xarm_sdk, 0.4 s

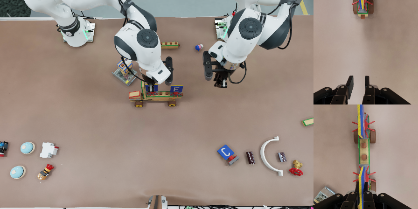R 453 -9 204, -1 0 -100, 100 2 -1, 9. L 447 303 236, 0 -1 -100, -100 -2 0, 24. Camera 861 37 1038, -35 -2 -94, -1 100 -2
right.set_servo_cartesian([453.4, -8.5, 203.6, -179.4, 0.2, 91.2])
right.set_gripper_position(83)
left.set_servo_cartesian([447.1, 303.3, 236.3, 179.8, -0.3, -88.9])
left.set_gripper_position(234)

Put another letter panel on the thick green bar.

right.set_servo_cartesian([452.4, -10.5, 200.9, -179.4, 0.3, 91.3])
right.set_gripper_position(0)
left.set_servo_cartesian([447.2, 303.4, 236.3, 179.8, -0.3, -88.9])
left.set_gripper_position(230)
